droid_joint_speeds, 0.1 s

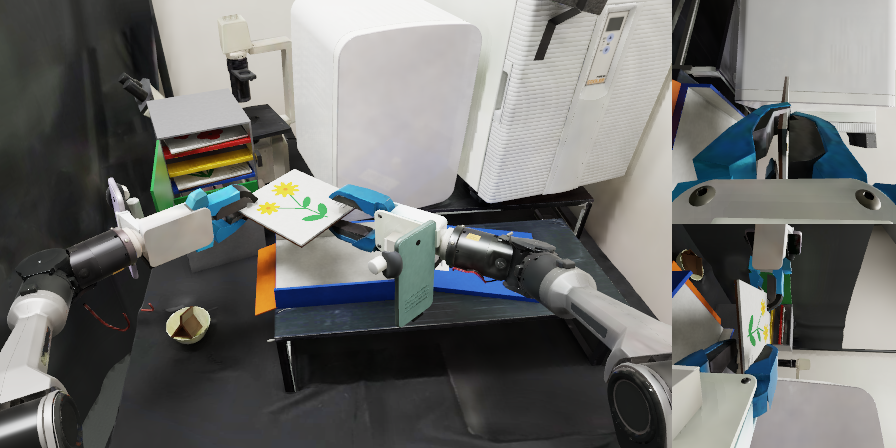R joints 4 74 -46 -78 -54 112, 398 -42 296, 62 78 -5, 4 4 100, 43. L joints 16 92 -70 91 -62 -32, 451 98 288, 65 -76 -4, 4 -3 100, 5. Camera -219 32 744, 79 -9 -61, -12 -99 -1

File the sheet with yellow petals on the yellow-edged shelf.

[0.01, 0.01, 0.00, 0.01, 0.02, -0.01, 0.68, 0.00, 0.00, 0.00, 0.00, 0.00, 0.00, 1.00]
